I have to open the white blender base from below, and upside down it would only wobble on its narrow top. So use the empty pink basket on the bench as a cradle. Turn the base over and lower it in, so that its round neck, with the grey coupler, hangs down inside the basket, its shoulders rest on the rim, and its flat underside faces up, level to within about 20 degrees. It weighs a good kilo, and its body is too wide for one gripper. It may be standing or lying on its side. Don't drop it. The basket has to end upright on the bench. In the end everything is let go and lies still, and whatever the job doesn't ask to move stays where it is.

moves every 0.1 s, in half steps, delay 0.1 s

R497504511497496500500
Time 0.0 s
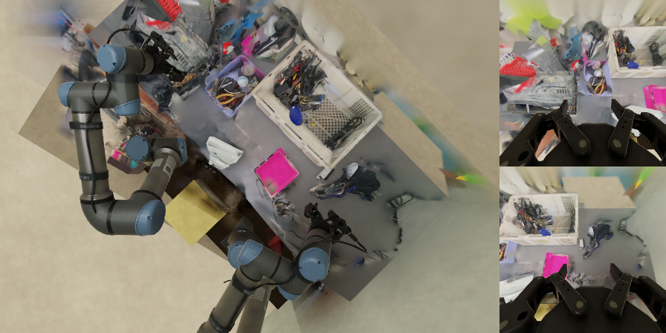C589 R576742213535588532570499428088 L440746352535588530569497427088

R484514539494482500500
R464528582486462499500
R438542622480442499500
R407558653476428498500
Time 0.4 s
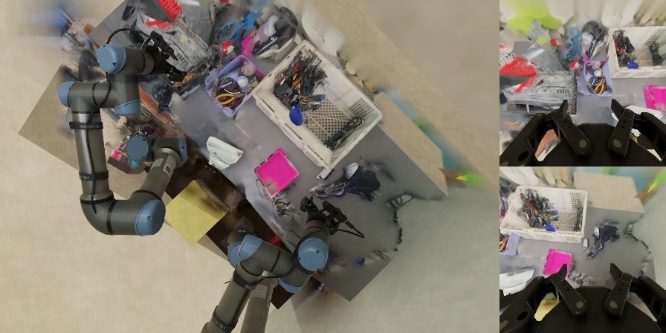C589 R572746223530590532580495440088 L440746352535588530569497427088

R374570667473414497500
R340582672471404495500
R312590662468396492500
R286594645469394490500
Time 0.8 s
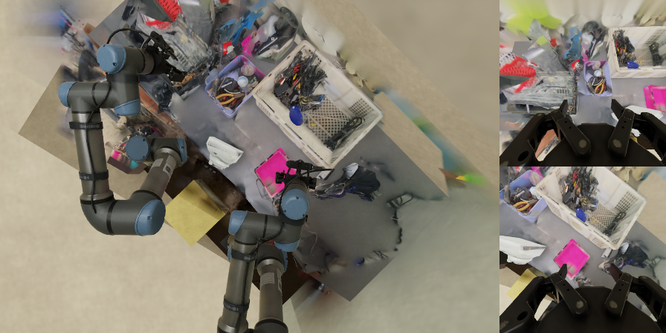C589 R547759253515595528599487493088 L440746352535588530569497427088

R267596619471394492500
R263596588472398490500
R270590557475404490500
R292582531478414491500
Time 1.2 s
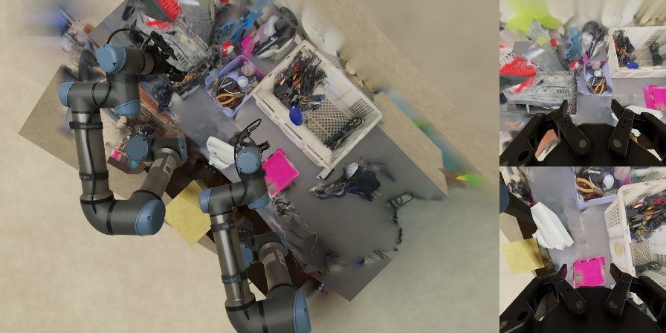C589 R505777273506599516580486558088 L440746352535588530569497427088

R324570512482428492500
R367554500487446495500
R418532497492468497500
R463514498496486498500
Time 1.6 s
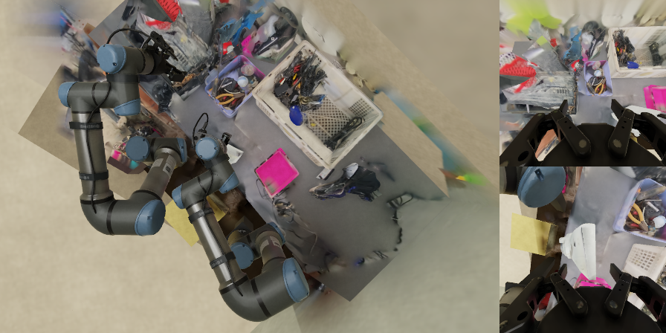C589 R475789275505600508547491588088 L440746352535588530569497427088

R492504500
hold
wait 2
R500526506
R501584513503502503500
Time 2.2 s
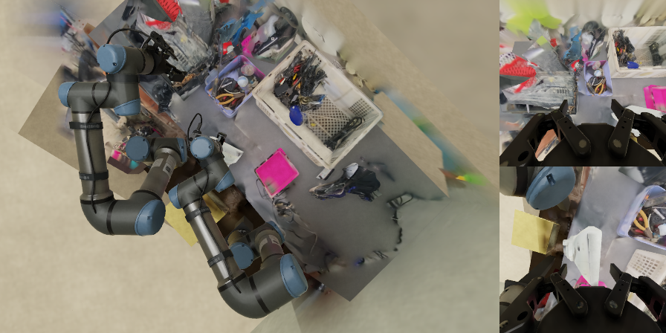C589 R472791275505600506544492589088 L440746352535588530569497427088

R507636513
R511626506503502503500
R507568502
R503518500
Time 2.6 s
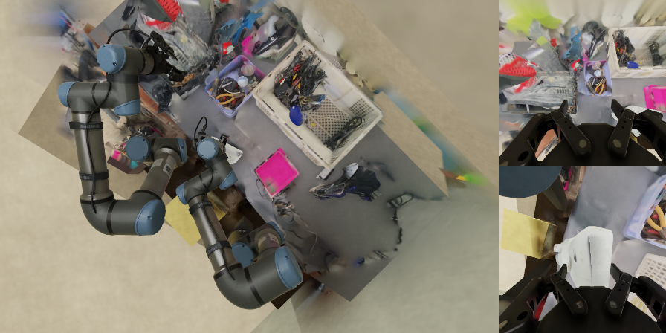C589 R473810277504600508545491589088 L440746352535588530569497427088

hold
hold
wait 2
R500500500500502500460
R500500500500502500460
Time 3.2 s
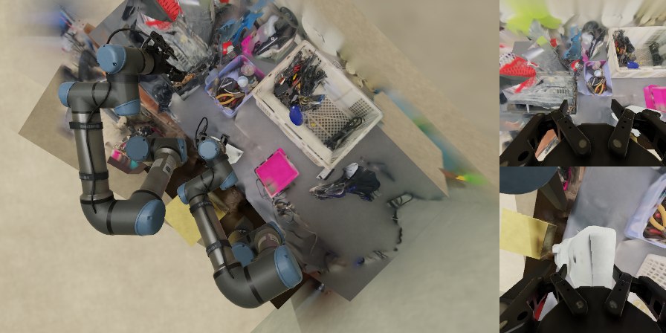C589 R474811277504600508545491589087 L440746352535588530569497427088

R500500500500500500460
R500500500500500500460
R500502500500500500460
R500502500500500500460
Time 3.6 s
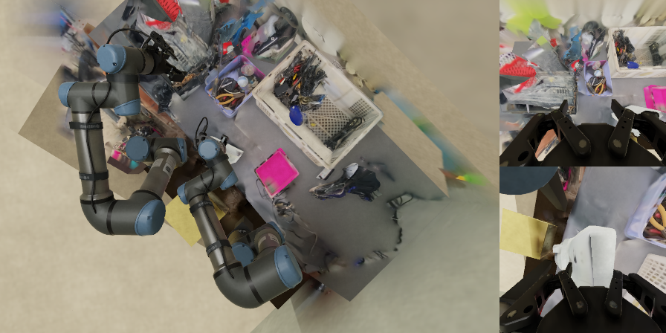C589 R474811277504600508545491589069 L440746352535588530569497427088

R500502500500500500460
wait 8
R500498500
R500494500
R500488500
R500484500
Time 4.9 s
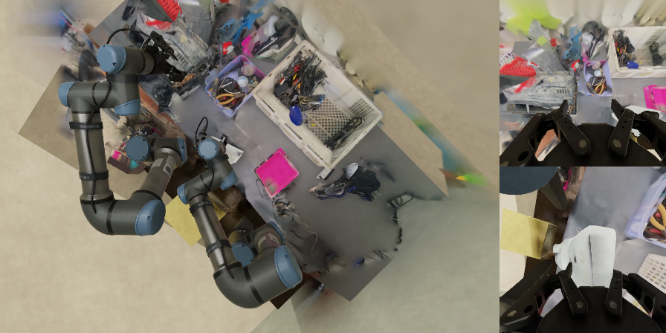C589 R474811277504600508545491589068 L440746352535588530569497427088

R500488503501500501460
R499494501501500501460
R499496501500500500460
R499496501500500500460
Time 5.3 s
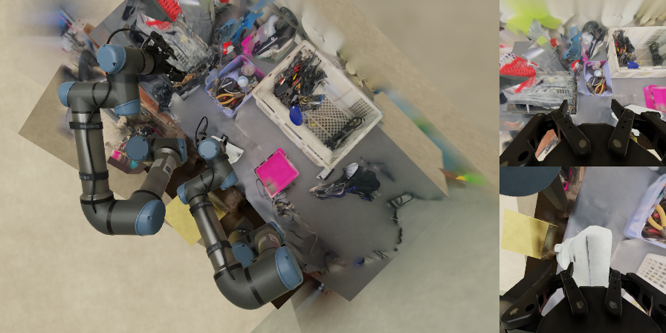C589 R474809277504600508545491589064 L440746352535588530569497427088

R500498500500500500460
R500498503
R500500500
hold
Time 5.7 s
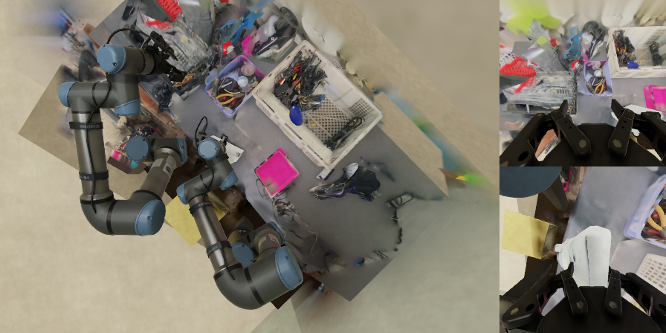C589 R473809277503600508545492589063 L440746352535588530569497427088

hold
R500500500500500500516
R500500500500500500516
R500500500500500500516
R500500500500500500513
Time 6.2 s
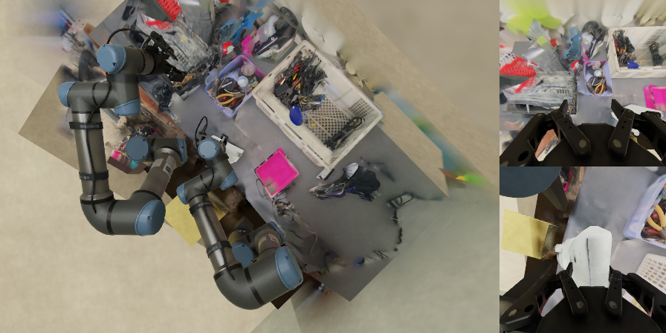C589 R474809277504600508545491589073 L440746352535588530569497427088

hold
hold
hold
hold
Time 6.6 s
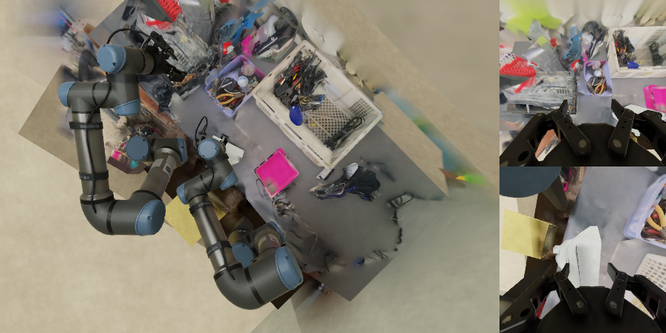C589 R474809277504600508545491589079 L440746352535588530569497427088

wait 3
R500502500
R500504500501500499500
R500506500503500497500
R501506499
R501506499504500499500
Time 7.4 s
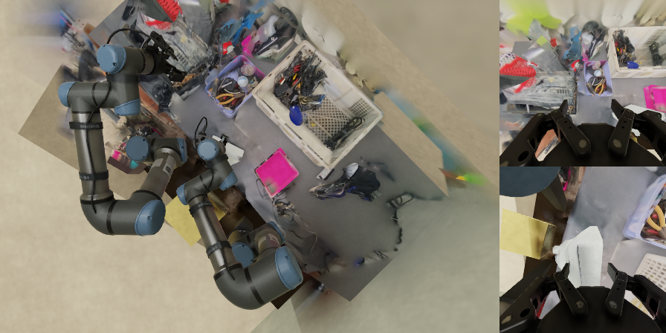C589 R473810277504599509545490589080 L440746352535588530569497427088

R501504499
R500504500
R501504501503500497500
R501506501
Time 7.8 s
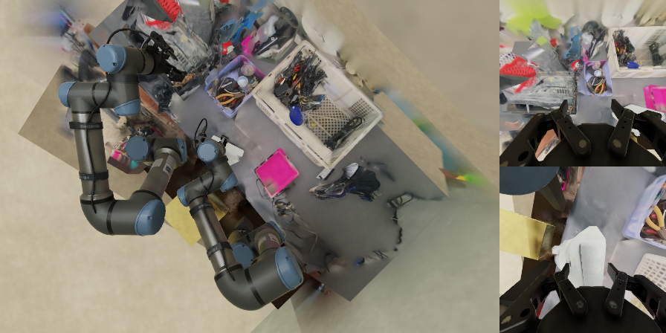C589 R474810277505599511545488589080 L440746352535588530569497427088

R501506499503500497500
hold
hold
R500502500500500500460
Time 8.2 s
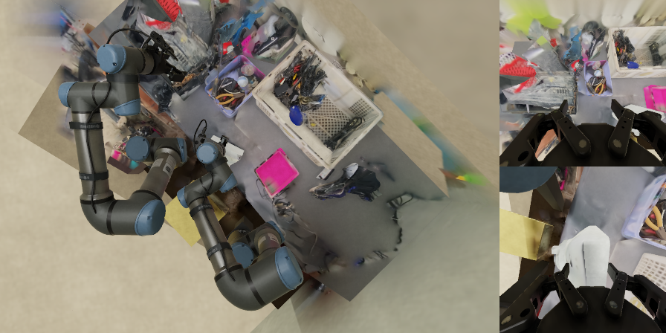C589 R474811277506599512545486588080 L440746352535588530569497427088

R500502500500500500460
R500502500500500500460
R499498499501500499460
R500498503501500499460
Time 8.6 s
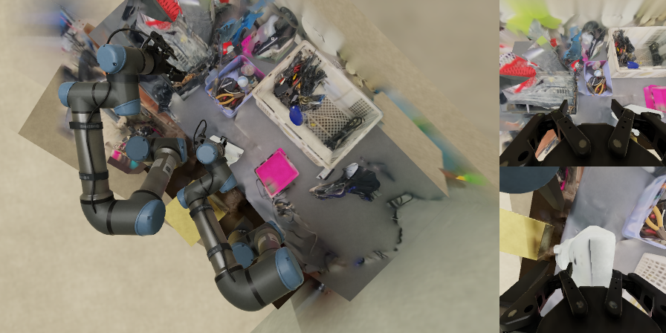C589 R473811277506599512545486588067 L440746352535588530569497427088

R500500500500500500500
R500500500
R501500499500500500514
R502498496
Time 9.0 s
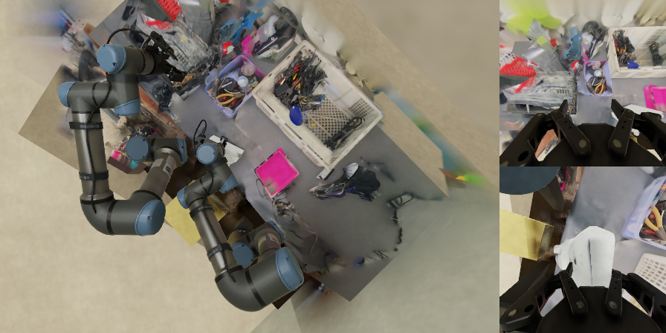C589 R473810277505599513545486588067 L440746352535588530569497427088

hold
R500498497500500500496
R500500500500500500486
R500500500500500500487
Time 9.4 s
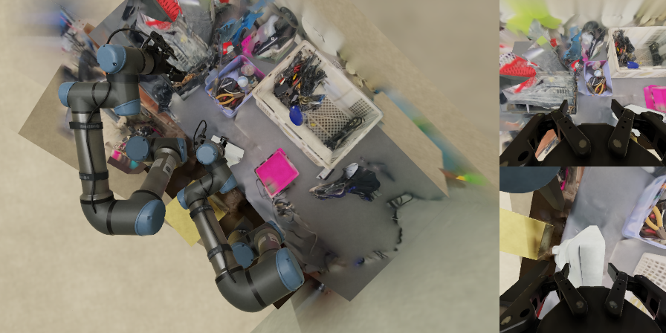C589 R473810276506599512545486588074 L440746352535588530569497427088

R499496499
hold
R499496499
hold
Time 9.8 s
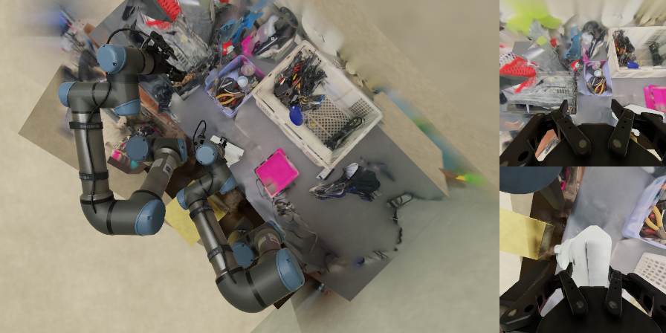C589 R473810276506599512545487588067 L440746352535588530569497427088

hold
R500498500503500500460
R501496501506500497460
R501498501513500493460
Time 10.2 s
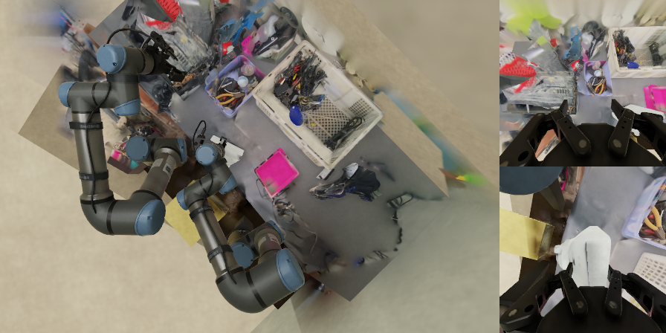C589 R473809276506599513545486588065 L440746352535588530569497427088

R503498503517500489460
R501500501523500487460
R500500500500500500460
R500500500
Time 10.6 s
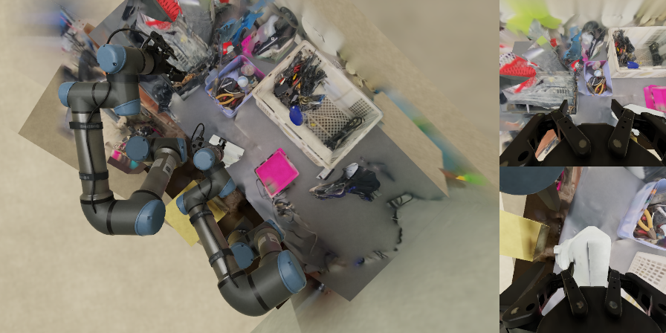C589 R473808276509597521544478587061 L440746352535588530569497427088

R502506496490500504490
R507500499487502504460
R503500500490500504460
R503498497497500500460
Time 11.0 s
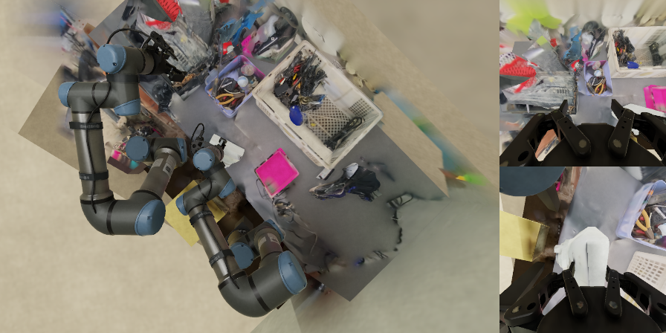C589 R473807276508598519544480587058 L440746352535588530569497427088

R501490501500500500460
R500490500
R500492503
R500498500500500500460
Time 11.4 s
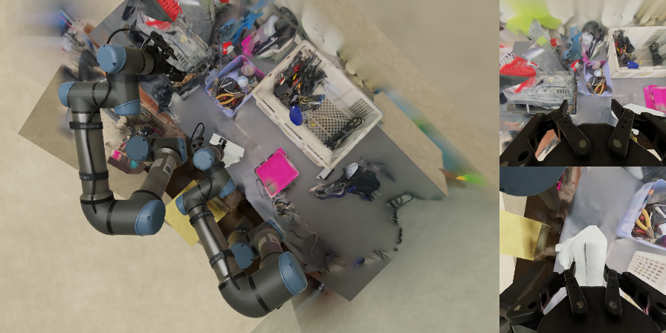C589 R473806276508598518544480587054 L440746352535588530569497427088

R499498501500500500460
R499498501500500500460
R500498503501500501526
R500500503501500501527
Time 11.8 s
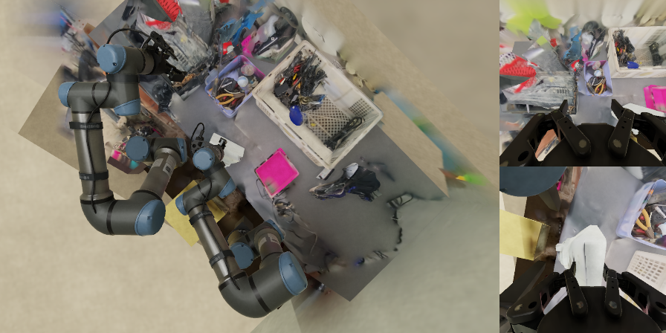C589 R473806276508598518544480587053 L440746352535588530569497427088

R500500500500500500527
R500502497499500499521
R501502499499500499509
hold
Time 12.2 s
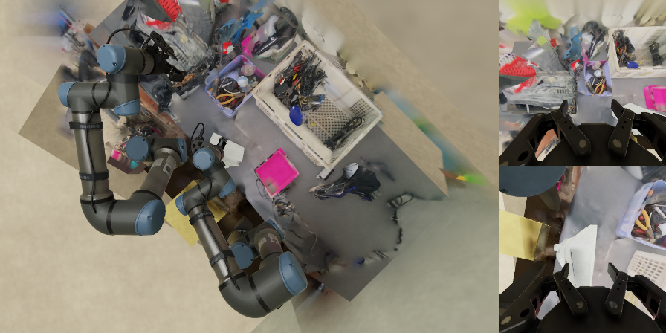C589 R473806276508598518544480587080 L440746352535588530569497427088

hold
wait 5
R501478501
R503456503
R500432500499500501500
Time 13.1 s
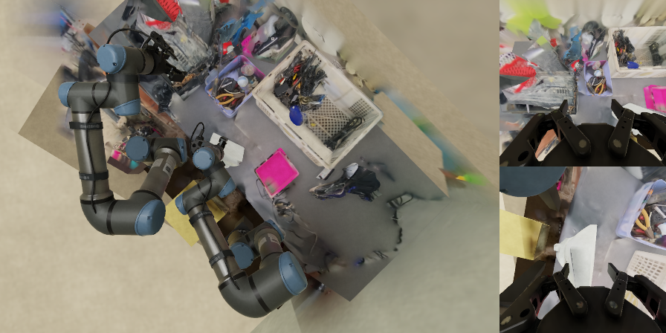C589 R474804276509598518544480587080 L440746352535588530569497427088

R497430497496502501500
R487438477507500496500
R478452458519500491500
R476470454523500490500
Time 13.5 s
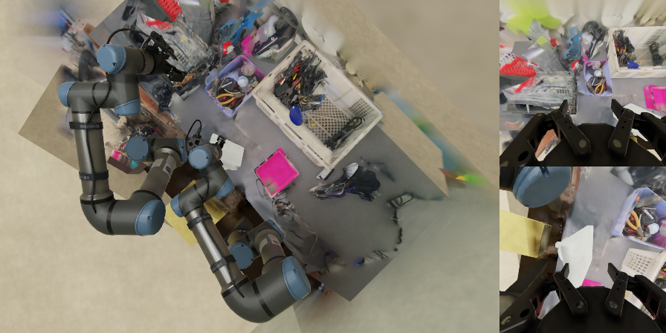C589 R472792274510598519544478587080 L440746352535588530569497427088

R482484465517502492500
R487494474512500495500
R488494475510500496500
R490492480509500495500
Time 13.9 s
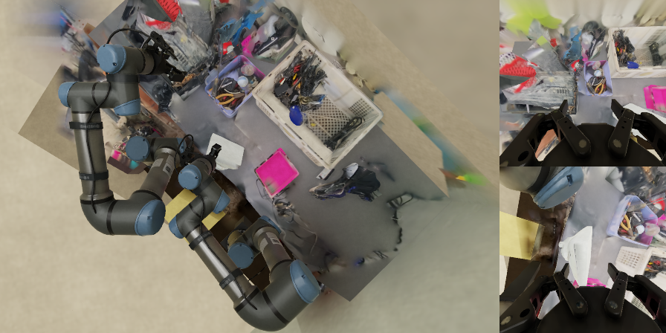C589 R469789268515594530543467584080 L440746352535588530569497427088

R491494481509500495500
R491494481507500496500
R495498486
R495496488504500499500
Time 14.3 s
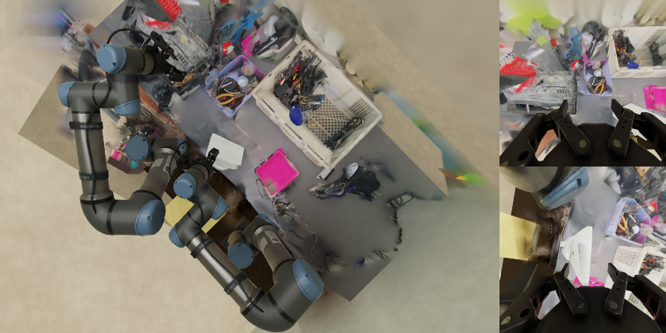C589 R467788264518592534542462582080 L440746352535588530569497427088

R496498490506500497500
R493496487507500496500
R495496488506500497500
R495496488506500497500
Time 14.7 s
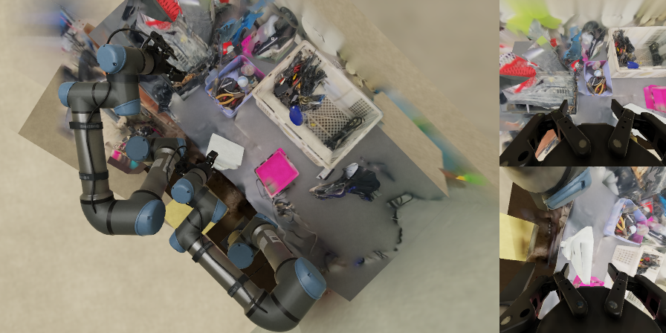C589 R466787262520591538541458581080 L440746352535588530569497427088

R496496490
R496498493504500499500
R496498493
R496498493504500499500
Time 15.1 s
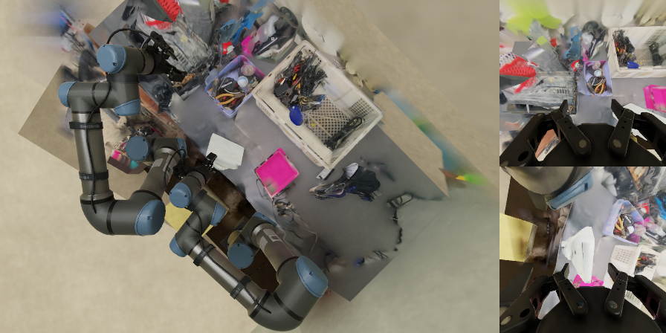C589 R466787261520590540541455580080 L440746352535588530569497427088

R496498493
R497498494503500497500
R499500496
R499498496503500497500
